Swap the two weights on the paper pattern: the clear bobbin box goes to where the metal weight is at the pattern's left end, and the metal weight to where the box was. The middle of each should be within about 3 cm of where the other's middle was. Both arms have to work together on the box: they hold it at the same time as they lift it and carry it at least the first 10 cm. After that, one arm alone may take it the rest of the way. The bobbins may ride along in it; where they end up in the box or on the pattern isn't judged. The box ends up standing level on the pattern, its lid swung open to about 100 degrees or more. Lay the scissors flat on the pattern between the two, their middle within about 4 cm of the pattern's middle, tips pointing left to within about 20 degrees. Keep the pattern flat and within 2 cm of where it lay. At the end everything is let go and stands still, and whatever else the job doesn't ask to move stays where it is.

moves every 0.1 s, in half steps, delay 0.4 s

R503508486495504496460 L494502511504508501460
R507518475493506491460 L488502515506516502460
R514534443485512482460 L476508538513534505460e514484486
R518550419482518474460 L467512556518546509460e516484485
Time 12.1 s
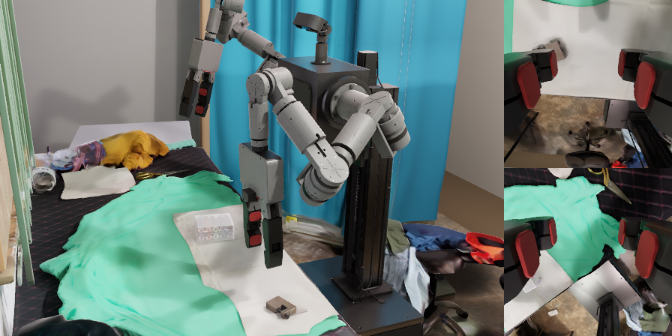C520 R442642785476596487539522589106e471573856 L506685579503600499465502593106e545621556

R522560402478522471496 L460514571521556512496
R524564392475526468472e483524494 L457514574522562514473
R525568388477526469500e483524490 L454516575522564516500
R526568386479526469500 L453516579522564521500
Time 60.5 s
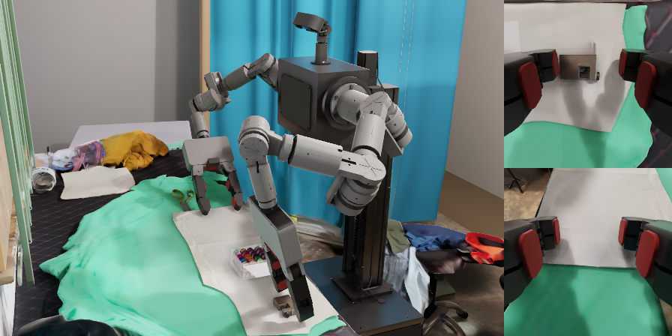C520 R474708705526565429407498465106e467642849 L525705554523596517533508406106e564617546

L497504501
L497504501
L497502503
hold
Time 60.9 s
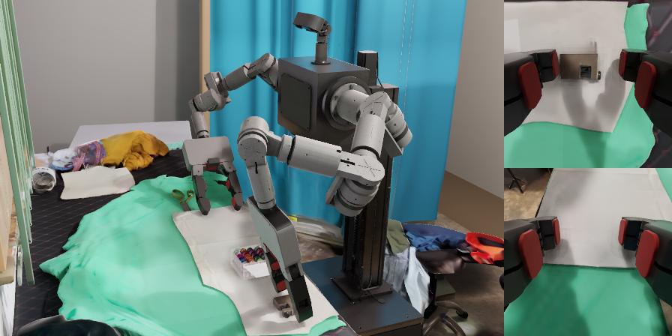C520 R474708705526565429407498465106e467642849 L524705554522596516533508406106e564618546

L500504500498500499500
L500506500
L500506500
L500504500
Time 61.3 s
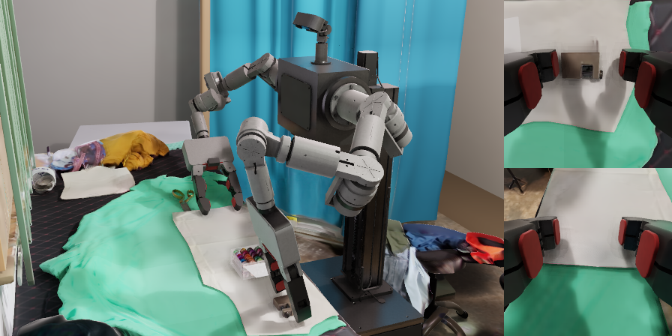C520 R474708705526565429407498465106e467642849 L524706555522596516533508406106e563618546

L500504500498500499500
L500506500
L500506500
L499506502
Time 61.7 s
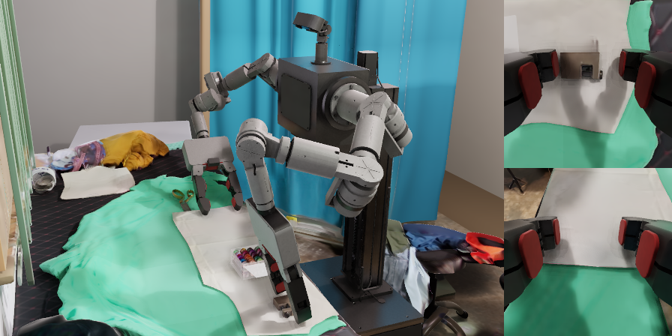C520 R474708705526565429407498465106e467642849 L524707555523596516533507406106e563619546

L499504502498500499500
L500504500
L500504500
L500506500498500499500
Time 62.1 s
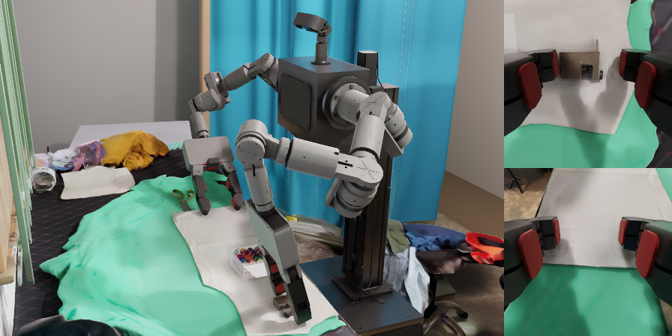C520 R474708705526565429407498465106e467642849 L524708555523596515533507406106e563619546

L500506500
L500504500e499492497
L501504498498500499500e499492497
L500506500
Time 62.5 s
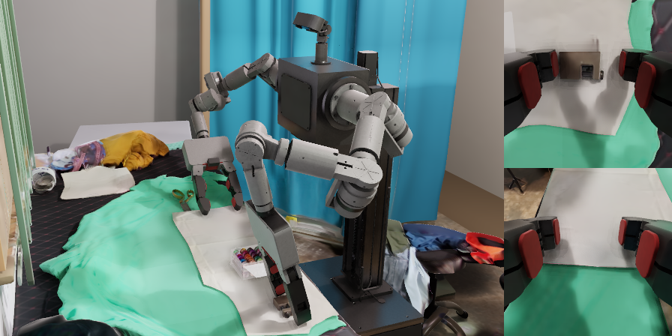C520 R474708706526565429407498465106e467642849 L524709555523596514533506406106e563619546

L500504500
hold
hold
hold
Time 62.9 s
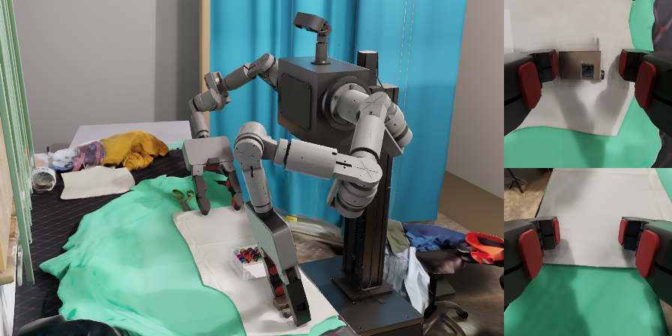C520 R474708705526565429407498465106e467642849 L524709555524596513533504406106e563619546

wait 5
R503498499 L499500502496498499460
R503496499 L499498502496498499460
R502490501 L500498500498500499460
R502484501 L500500500500500500460
R502474501e487470506 L500500500500500500460
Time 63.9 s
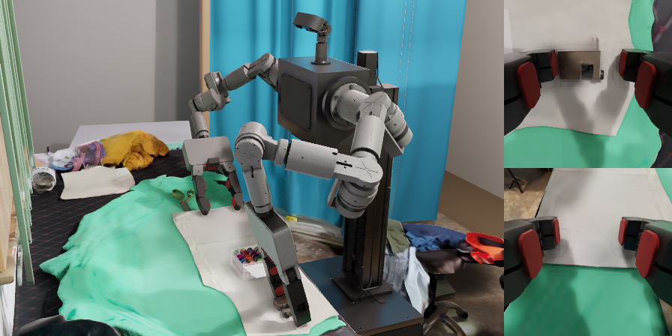C520 R474708706526565429407498464106e467642849 L524710555524596512533504406089e563619546

R503464499e485462507 L500500500500502500460
R494464506503498499500 L500500500500500500460
R486472514506496496500 L500500500500500500460
R468468535509492493500 L500494500500500500460
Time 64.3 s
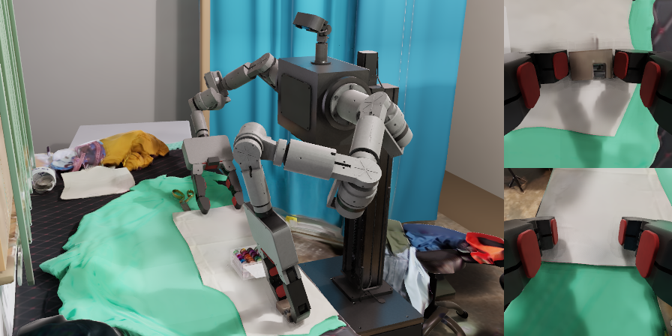C520 R473707706526566429407498464106e467641849 L524710555524596511534502406054e563619547

R454460552512488491500 L500486500
R437464569512488491500e468456476 L500466500
R428476583510488491500e473460475 L500452500
R427492586500490494500 L498470499
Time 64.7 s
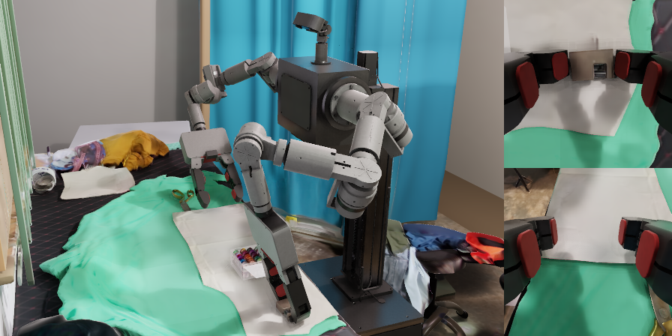C520 R470701711531568434408503461106e462633847 L524710555525596511534502406053e562619546

R423504591495492496500 L497490501
R429514585490496499500
R434522576485500501500
R447528560484502503500
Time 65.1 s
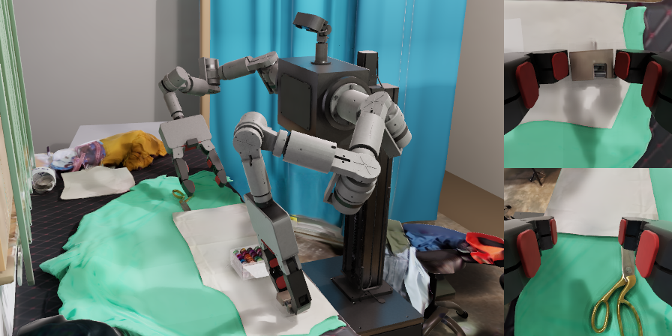C520 R454695727539570440412510454106e457627843 L523703555524596511534502406053e562616546

R460532547484502503500
R477524530489500502500
R488518517493500502500
R494508506
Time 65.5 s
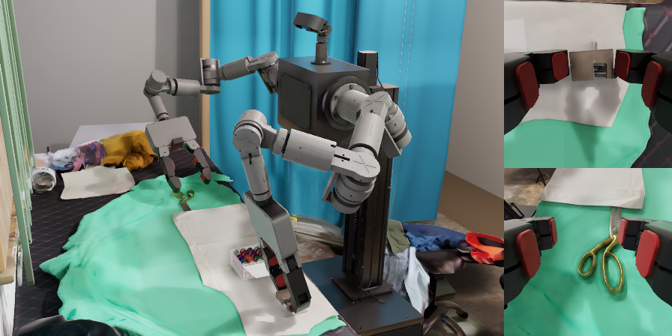C520 R441701744540564434412506453106e458628844 L524703555524596511534502406053e561616546

R497504501
hold
hold
hold
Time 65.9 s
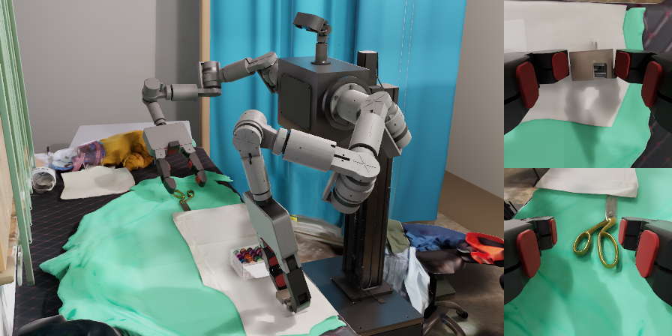C520 R437704749539560430412502452106e458630844 L524703555524596511534502406053e561616546

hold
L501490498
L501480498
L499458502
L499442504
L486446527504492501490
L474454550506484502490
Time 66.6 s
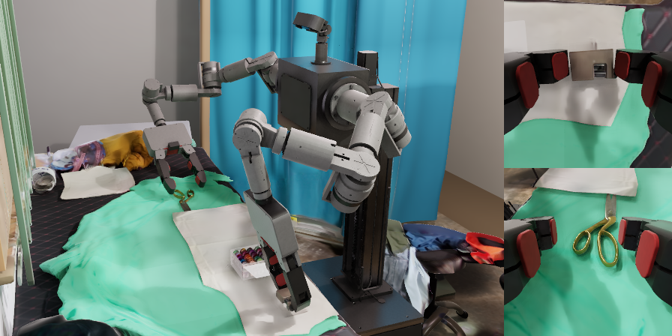C520 R437704748539560430412502452106e458631844 L524701555524596511534502406053e560614547

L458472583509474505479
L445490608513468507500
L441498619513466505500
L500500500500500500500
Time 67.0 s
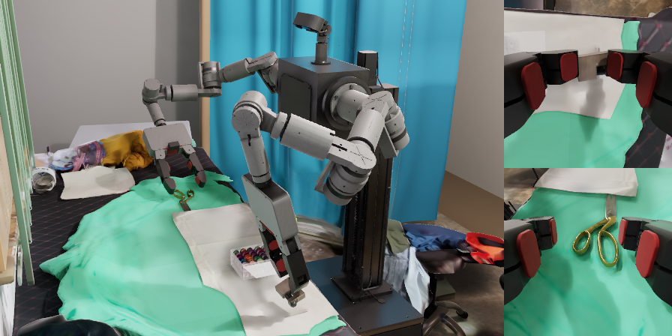C520 R437704748539560430412502452106e458631844 L521690560523596514539504408002e558611548

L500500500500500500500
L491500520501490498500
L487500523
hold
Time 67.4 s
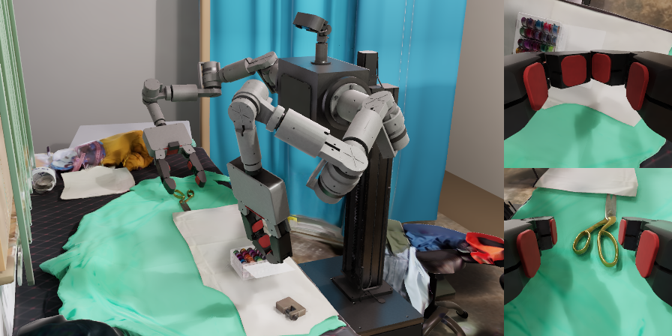C520 R437704748539560430412502452106e458631844 L512688577517596524554511417001e554612549

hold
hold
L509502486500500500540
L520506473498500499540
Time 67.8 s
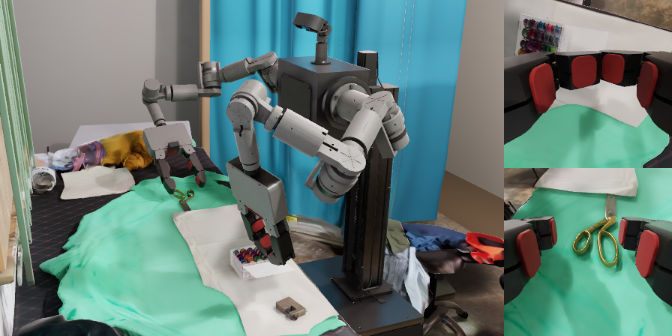C520 R437704748539560430412502452106e458631844 L511688579517595525556511418001e554613550

L540510446496500499540
L553514428495502496540
L556522427493502495540
L551530433493500495535
L538548452493500495531
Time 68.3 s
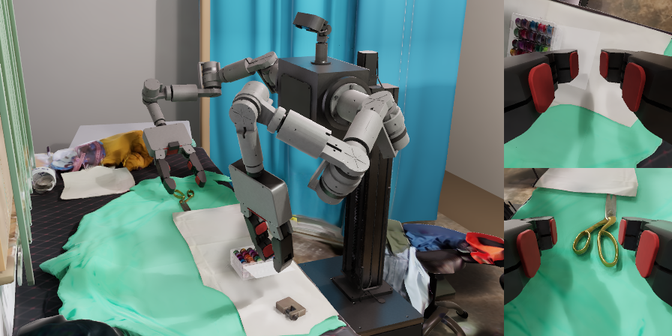C520 R437704748539560430412502452106e458631844 L516689573517596523555510417042e558613548

L523564472495502496510
L512552485
L508536490498500499500
L504518495
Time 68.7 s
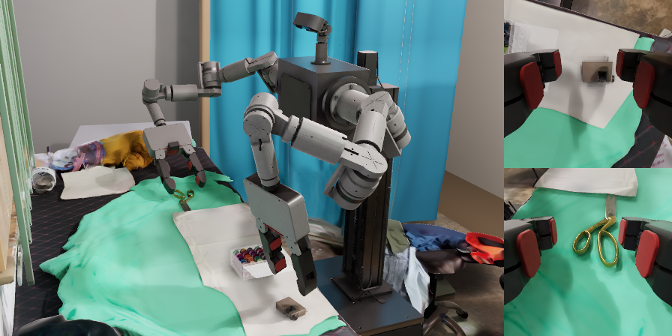C520 R437704748539560430412502452106e458631844 L527696558521596518556504417106e566614545

L503506499
hold
hold
hold
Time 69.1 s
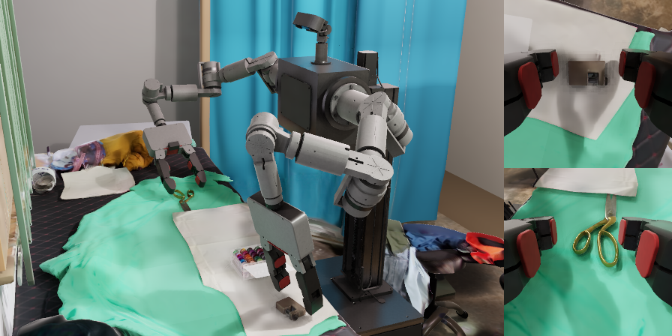C520 R437704748539560430412502452106e458631844 L528704557522596517554503416106e568617544

L498502499
L497504501
L498504499
L500504500
L498504499
L498506499
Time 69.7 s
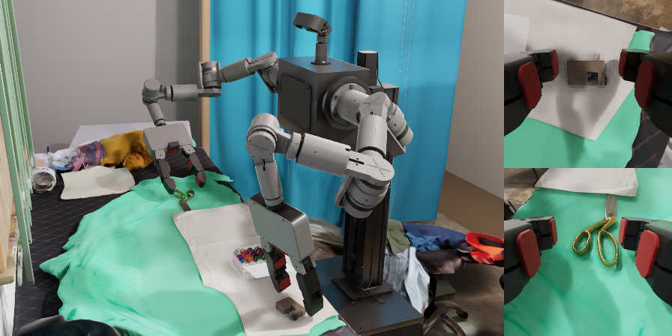C520 R437704748539560430412502452106e458631844 L528704557522596517554503416106e569617544

L500506500
L500506500
L497504501
L498504499
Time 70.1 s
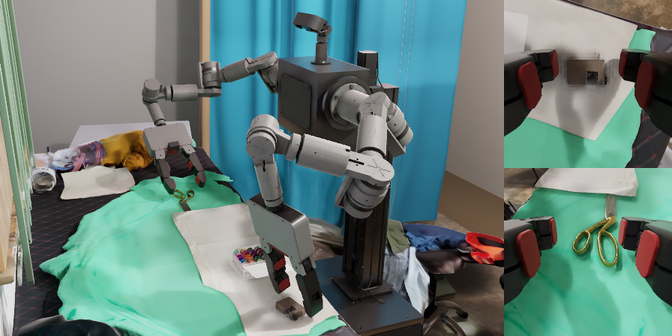C520 R437704748539560430412502452106e458631844 L528705557521596517555502416106e569618544

L500506500
L500504500
L500504500
L498504499
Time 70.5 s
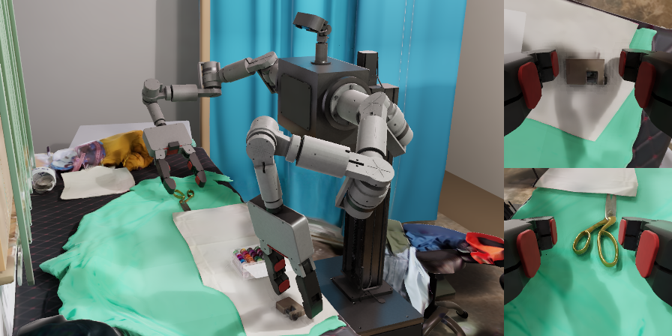C520 R437704748539560430412502452106e458631844 L528706557521596517555502416106e569618544

L498506499
L500506500
L499506502
L499504502
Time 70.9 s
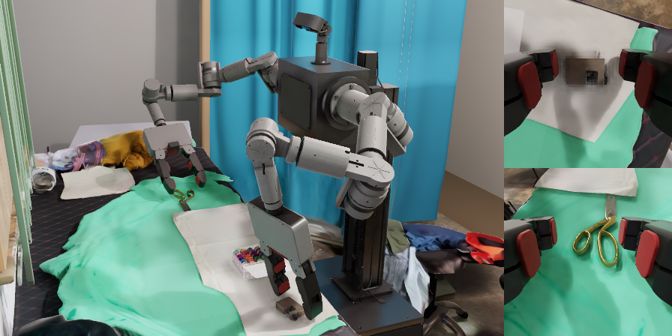C520 R437704748539560430412502452106e458631844 L528707557521596517555502416106e569618544

L500504500
L500506500
L500504500
L500504500
